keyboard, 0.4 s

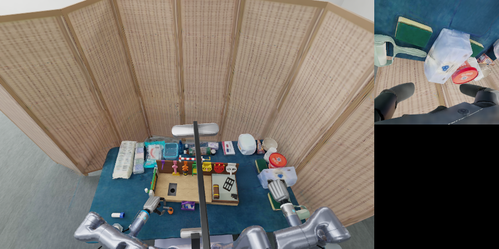R 493 1000 440, 38 82 42, -49 -21 85, 63, tips -15 88 131, -23 144 135, -28 81 85, -45 82 78, -63 85 72. L -169 1177 391, 71 71 -5, 7 0 100, 26, tips -5 92 120, 14 120 146, 16 84 79, 34 90 74, 51 88 66. Camera 1252, -2 73 69, 100 2 0

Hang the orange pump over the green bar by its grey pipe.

R> z5 L> d2 f2 s1 x1
